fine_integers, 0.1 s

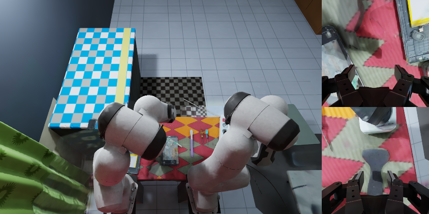R 177 -376 42, 0 0 -100, -28 -96 0, 42. L 226 51 56, 0 -1 -100, 37 93 0, 70. Camera -118 20 1156, 49 -2 -87, -1 -100 1
17672,-37584,4197,31097,-4393,0,4219,22616,5060,5577,5921,30808,-90,7012

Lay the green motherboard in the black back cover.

17673,-37608,4185,31092,-4401,10,4233,24061,1357,5105,7094,30635,22,7041
